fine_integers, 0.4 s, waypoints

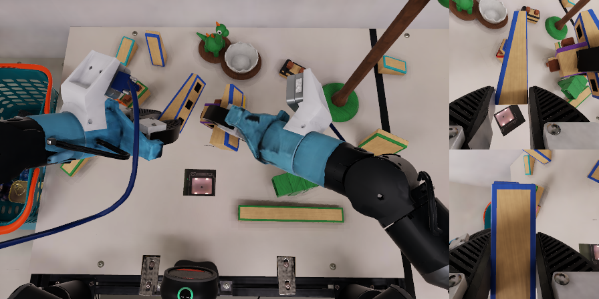R 293 -12 240, 49 70 -52, -6 -56 -83, 31. L 297 79 223, 41 -56 -72, -47 -80 36, 31. Camera 117 -22 690, 28 1 -96, 1 -100 0
29342,-1236,24040,-21271,3609,-5199,3074,29652,7864,22316,24703,-4967,7517,3137

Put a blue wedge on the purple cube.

29398,-1093,24464,-21078,3927,-5297,0,29658,7877,22306,24710,-4973,7520,0
